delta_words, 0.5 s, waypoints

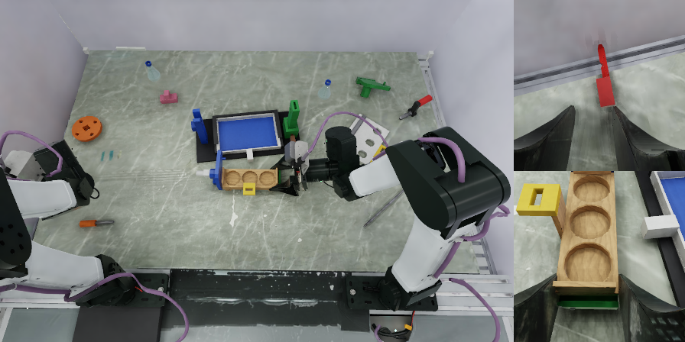R 44 696 274, -97 25 1, 1 -1 100, 52. L -527 701 243, -84 51 19, 24 4 97, 36. Camera 720, 0 92 39, 100 0 0

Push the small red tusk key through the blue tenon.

R tipaway 0 close 41 L left 1 down 2 away 8 tipaway 2 cw 1 tipright 1 close 1
